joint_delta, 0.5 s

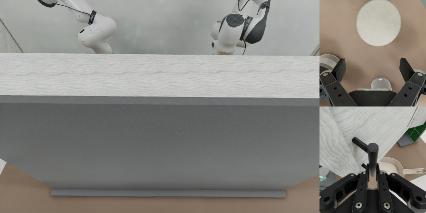R joints 49 -54 -75 -98 -3 82 -88, 374 -696 356, 26 71 -65, 94 -34 0, 16. L joints -37 -36 9 -153 5 116 98, 316 266 150, -4 0 -100, -80 60 3, 88. Camera 1055 -30 879, -60 0 -80, -1 100 1

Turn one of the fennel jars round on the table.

R509500497504506501504485 L498466500471514512527500
